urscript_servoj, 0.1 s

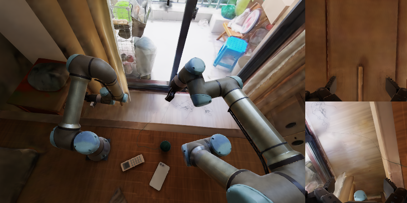R joints 106 -117 125 -112 -79 -51, 291 -86 611, 15 25 -96, -93 37 -5, 88. L joints 77 -27 110 -81 -5 -91, 475 664 231, 13 99 1, 0 -1 100, 88. Camera -163 21 1349, 47 -1 -88, 1 -100 2
servoj([1.8472, -2.0340, 2.1796, -1.9515, -1.3831, -0.8913]) # right
rq_move(0) # right
servoj([1.3514, -0.4739, 1.9198, -1.4138, -0.0902, -1.5926]) # left
rq_move(0) # left

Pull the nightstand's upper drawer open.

servoj([1.8833, -2.0280, 2.1901, -1.9586, -1.3863, -0.8971]) # right
